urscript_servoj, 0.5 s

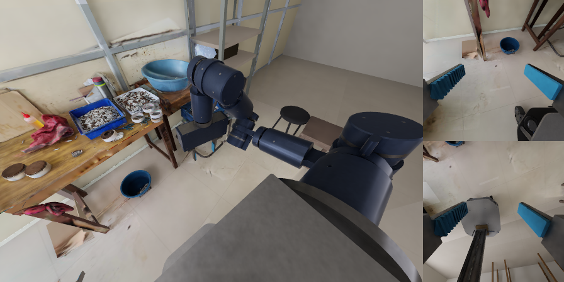R joints 166 -94 44 100 79 -136 -79, 399 -226 221, 1 0 -100, -13 -99 0, 76. L joints -49 -92 104 -120 24 36 -19, 414 424 -108, 72 -1 -69, 0 -100 1, 92. Torso joints 556. Base. Head -38 50. Camera 139 -50 656, 51 -41 -76, -62 -78 1
servoj([2.8927, -1.6425, 0.7678, 1.7417, 1.3816, -2.3698, -1.3794]) # right
rq_move(44) # right
servoj([-0.8629, -1.6116, 1.8198, -2.0911, 0.4232, 0.6241, -0.3325]) # left
rq_move(1) # left
set_torso([0.556])
set_base([0.000, 0.000, 0.0000])
set_head([-0.6620, 0.8703])

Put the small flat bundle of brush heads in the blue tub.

rq_move(42) # right
set_base([0.014, 0.004, 0.0072])
set_head([-0.6592, 0.8684])
